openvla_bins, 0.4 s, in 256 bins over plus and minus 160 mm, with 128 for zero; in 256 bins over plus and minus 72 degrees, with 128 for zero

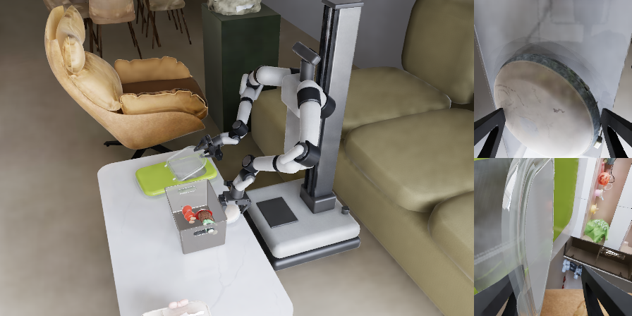R -189 -24 2124, -87 49 8, -41 -61 -68, 51. L -22 234 1887, -20 85 49, 92 -1 39, 85. Camera 1294, 0 -83 -56

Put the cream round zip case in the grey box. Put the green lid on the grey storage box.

128 128 128 128 128 128 0 124 127 126 128 127 128 93
